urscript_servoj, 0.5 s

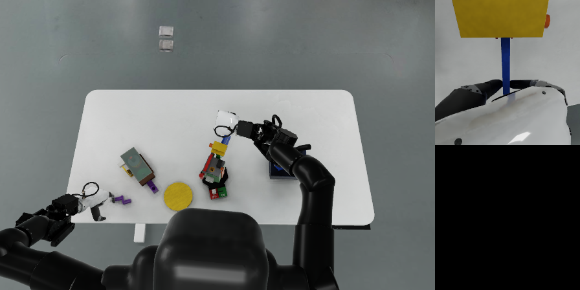R joints 86 -9 -25 47 -110 -5 17, 543 -72 130, 18 -7 -98, 40 91 1, 7, tips -20 121 199, -21 156 219, -32 110 174, -53 115 167, -72 125 156. L joints -43 61 13 -76 88 8 -13, 270 390 27, -38 -32 -87, 91 -28 -29, 63, tips 29 103 190, 30 197 197, 39 126 149, 60 131 142, 82 135 135. Camera 15 -40 1221, 40 1 -92, -2 -100 -2
servoj([1.4982, -0.1522, -0.4352, 0.8172, -1.9239, -0.0814, 0.2967]) # right
rq_move(236) # right
set_thumb([-0.020, 0.121, 0.199]) # right
set_index([-0.021, 0.156, 0.219]) # right
set_middle([-0.032, 0.110, 0.174]) # right
set_ring([-0.053, 0.115, 0.167]) # right
set_little([-0.072, 0.125, 0.156]) # right
servoj([-0.7575, 1.0657, 0.2186, -1.3247, 1.5421, 0.1444, -0.2286]) # left
rq_move(63) # left
set_thumb([0.029, 0.103, 0.190]) # left
set_index([0.030, 0.197, 0.197]) # left
set_middle([0.039, 0.126, 0.149]) # left
set_ring([0.060, 0.131, 0.142]) # left
set_little([0.082, 0.135, 0.135]) # left

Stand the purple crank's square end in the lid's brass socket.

rq_move(255) # right
set_thumb([-0.020, 0.120, 0.199]) # right
servoj([-0.7726, 1.0413, 0.2121, -1.2874, 1.5343, 0.1224, -0.2409]) # left
rq_move(48) # left
